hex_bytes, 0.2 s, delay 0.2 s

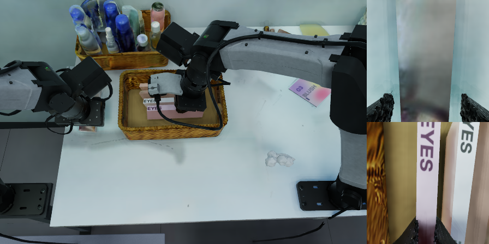R 18 657 336, -23 97 -7, -6 5 100, 14. L -224 695 323, -2 97 25, 100 2 1, 62. Camera 716, 3 91 41, 100 -3 0

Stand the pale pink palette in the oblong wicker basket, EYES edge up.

7FA80A803800800800EB4800800800800800800580
